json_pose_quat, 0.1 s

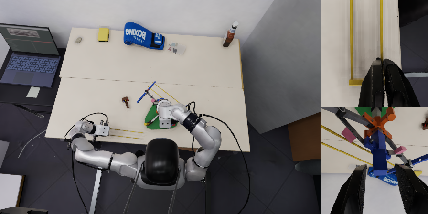R 284 10 279, 47 8 -88, -14 99 2, 34. L 168 312 46, -3 -47 -88, -100 6 0, 3. Camera -13 14 1079, 33 1 -94, 6 -100 1
{"right": {"position": [0.284, 0.010, 0.279], "rotation": [0.243, -0.065, 0.968, 0.025], "gripper": 0.034}, "left": {"position": [0.168, 0.312, 0.046], "rotation": [0.178, 0.665, -0.705, 0.169], "gripper": 0.003}}

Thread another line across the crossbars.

{"right": {"position": [0.292, 0.011, 0.276], "rotation": [0.254, -0.066, 0.965, 0.018]}, "left": {"gripper": 0.000}}
